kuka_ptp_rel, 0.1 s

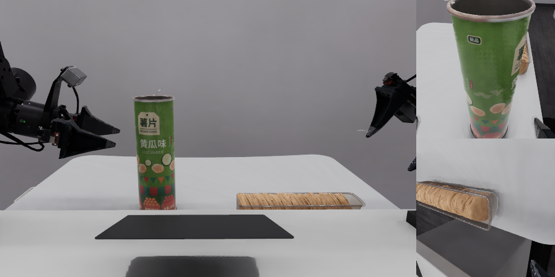R joints -30 88 45 -64 -33 -37, 187 -308 129, 1 60 -80, 0 -80 -60, 87. L joints 4 94 23 8 73 66, 238 149 136, 16 -95 -27, -99 -16 -2, 87. Camera -319 -10 267, 97 -1 -23, -1 -100 0

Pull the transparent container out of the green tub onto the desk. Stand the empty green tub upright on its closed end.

END
